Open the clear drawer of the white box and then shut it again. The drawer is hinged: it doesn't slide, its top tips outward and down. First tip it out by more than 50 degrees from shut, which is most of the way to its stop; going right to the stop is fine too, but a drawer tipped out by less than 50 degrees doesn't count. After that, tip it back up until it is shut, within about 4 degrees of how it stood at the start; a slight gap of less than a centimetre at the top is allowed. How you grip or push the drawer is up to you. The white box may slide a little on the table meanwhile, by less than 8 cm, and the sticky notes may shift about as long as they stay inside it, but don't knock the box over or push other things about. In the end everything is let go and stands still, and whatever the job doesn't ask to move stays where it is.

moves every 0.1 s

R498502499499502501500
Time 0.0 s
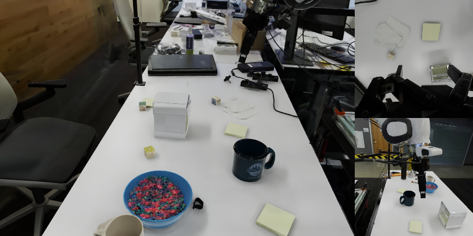C530 R559583491487597519464513408089e669472438

R496503498499504502500
R490506495496510504494
R485508492494516506494
R477509488490523509489
R471510486488529511493
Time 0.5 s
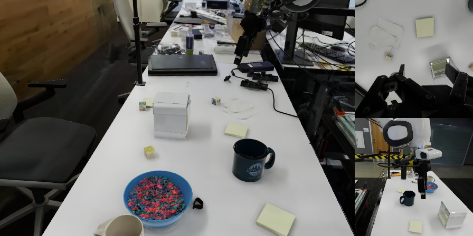C530 R555585489483597515448504415078e666472439

R467511485486534512487
R464511486484537512492
R461513485484539511486
R459515486484539510492
R458518485485540508486
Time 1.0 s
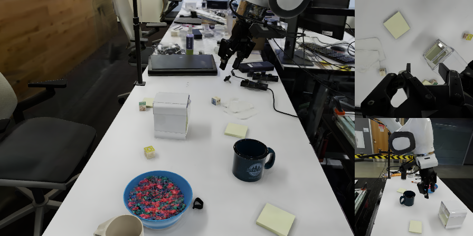C530 R544590484473596507416481449058e658473440

R457522484485541507492
R456527484487541507486
R455532484488541506492
R458535485492538505487
R461536488496534504492
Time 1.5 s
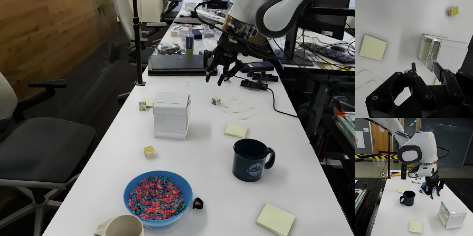C530 R531600478469595509405469499038e645477443

R465535491502528503486
R468532495506524503492
R472527498511518503494
R473522500515514503500
R475515501518509503500
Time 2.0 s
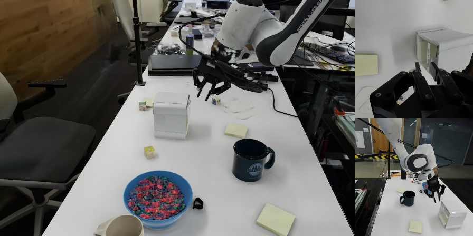C530 R522611475470592526408465519026e631483440

R476509502519506503500
R479503504519503503500
R481500506519502502500
R485497507516501501500
R488496507513501501500
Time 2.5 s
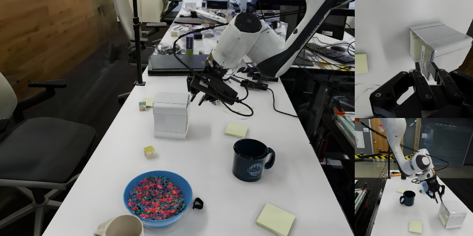C530 R517614474468584544410459512026e625487431

R491496507509501501500
R494496507506501501500
R495496507504502501500
R496496506503502500500
R496496505503501500500
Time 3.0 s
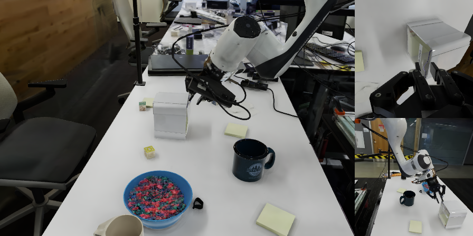C530 R516613475468582548410458511026e623488429

R497497503
R498498502
hold
hold
hold
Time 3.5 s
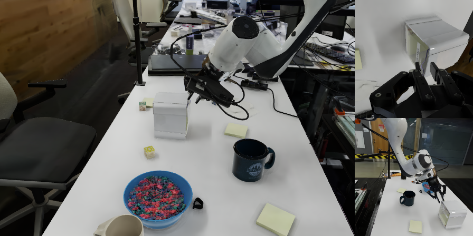C530 R515613475468581550410458511026e623488428

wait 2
R503503499
R505507498
R509510506499501499500
R512512513
R512514521
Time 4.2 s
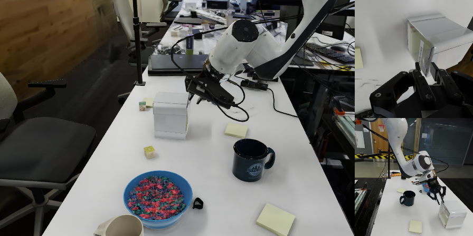C530 R517615478470580552410459511026e622489428

R510516525
R505513517
R501511509497499501500e492507499
R496507502497499501500e493506496
R492504499
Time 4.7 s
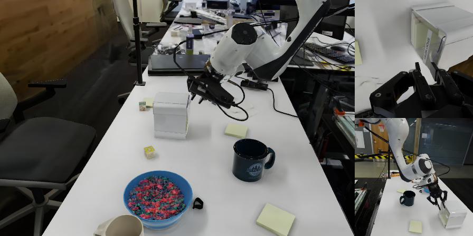C530 R518618485471580552410459512026e619491429

R490503497498499501500
R489502498
R492503499
R494503499
R496505498
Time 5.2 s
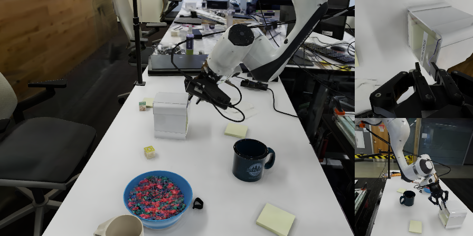C530 R516618485470580552410458513026e618493428

R497507498
R497507498498498500500
R497507498498498501500
R496505498498498501500
R496504497497499501500
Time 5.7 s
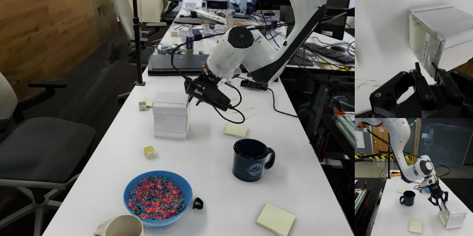C530 R516620485470580552410458512026e617493427

R497503497
R497503497497499501500
R497503497
R497503497
R497503498
R498503499
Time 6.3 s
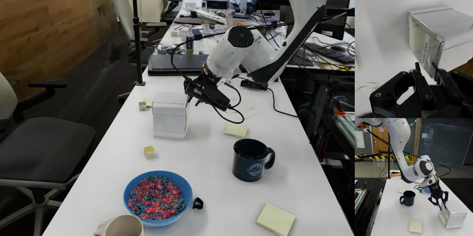C530 R516620484469580551410458513026e617494427

R500502500
R500502500
R501502501
R501502500
R502502500
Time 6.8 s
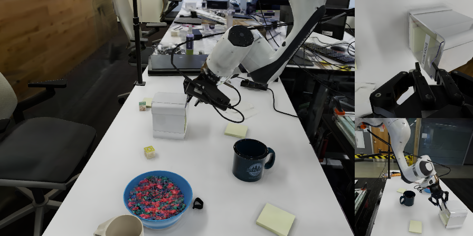C530 R515620484469581550410458512026e616494427

R502502500
R502502500
R502502500
R502502500
R500501498
R498501495
R498501493
R499502493
R499502494
R499502495
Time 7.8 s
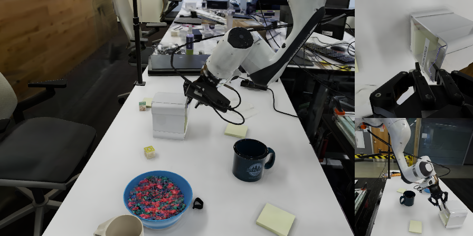C530 R515622483469581550410458512026e616494427

R499502495
R498503496
R500503495
R501503495500501500500
R504503494
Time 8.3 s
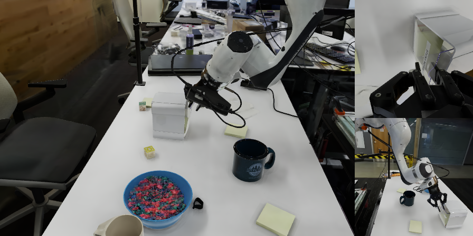C530 R516624483470581550409460511026e615496426

R507502493e502500489
R513502492499501500500e505498488
R518502492498502500500
R522504492498501499500
R525505492498501498500
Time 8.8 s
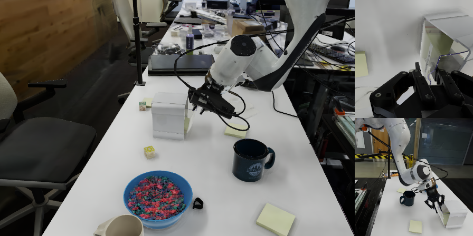C530 R521628482472583549409462513026e614496424

R526507492
R526508492498501498500
R518503493
R515504495e504499488
R512503496e502501487
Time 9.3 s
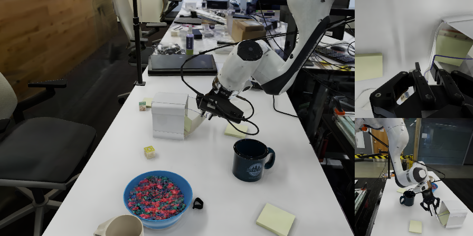C530 R528633481475585547407465514026e614496424

R510502496500501500500
R509503497
R506501498
R505501498
R504499498
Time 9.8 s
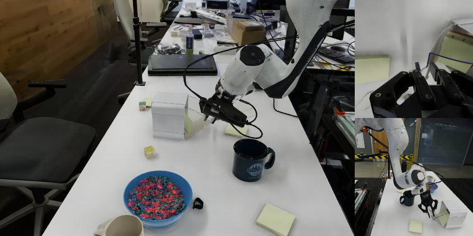C530 R531637480477585547407467513026e613498422

R503499499
R502499500500502502500
R501498500
R499496501e501502490
R498494501500502502500e502501491
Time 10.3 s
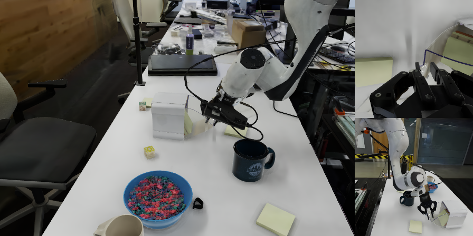C530 R532640481477586546407467515026e612500421

R497492500
R497491498
R497490498
R497489498
R497489498
